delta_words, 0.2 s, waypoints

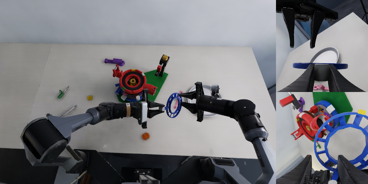R 190 632 259, -70 58 42, 17 71 -69, 35. L 95 647 225, 97 22 12, -3 58 -81, 18. Camera 871, 0 91 42, 100 0 0

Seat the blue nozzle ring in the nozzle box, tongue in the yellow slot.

R right 3 up 6 away 2 tipaway 1 cw 1 open 1 L close 13
